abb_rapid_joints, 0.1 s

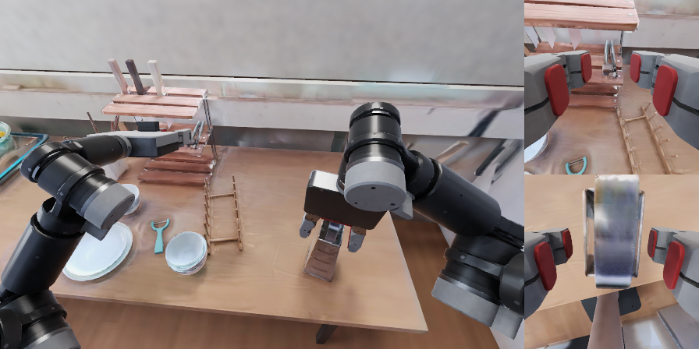R joints -39 109 -152 86 30 -122 -85, 425 -179 153, 18 -8 -98, -37 -93 1, 106. L joints -119 -102 136 -107 25 90 -37, 680 246 306, 86 -8 -51, -9 -100 0, 58. Torso joints 84. Base. Camera 78 -1 741, 71 0 -71, -1 -100 0
T_ROB_R: MoveAbsJ [-39.4,109.3,-152.4,85.5,29.7,-122.1,-84.8], vmax, fine, tool0;
T_ROB_R: g_MoveTo 106.0;
T_ROB_L: MoveAbsJ [-119.5,-101.9,135.7,-107.4,24.9,89.8,-36.6], vmax, fine, tool0;
T_ROB_L: g_MoveTo 57.9;
Set_torso [84.5];
Set_base [0.0,0.0,0.0];

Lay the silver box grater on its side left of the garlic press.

T_ROB_R: MoveAbsJ [-40.2,109.3,-152.6,85.7,29.1,-122.0,-84.9], vmax, fine, tool0;
T_ROB_L: g_MoveTo 58.6;
